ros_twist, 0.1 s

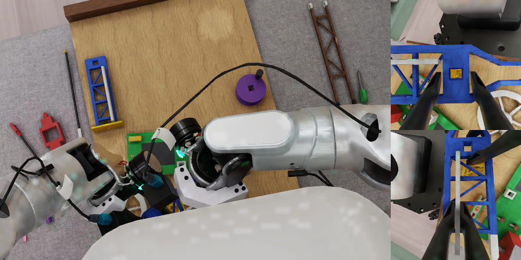R 182 5 158, -35 20 -91, 92 28 -29, 5. L 167 77 111, -58 -52 -63, -38 86 -35, 33. Camera 163 17 781, 19 -4 -98, -20 -98 0

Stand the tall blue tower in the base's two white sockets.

right_twist: {linear: {x: 0.000, y: 0.000, z: 0.000}, angular: {x: 0.00, y: 0.00, z: 0.00}}
right_gripper: {position: 0.000}
left_twist: {linear: {x: -0.001, y: 0.003, z: -0.003}, angular: {x: 0.03, y: 0.07, z: -0.01}}
left_gripper: {position: 0.000}
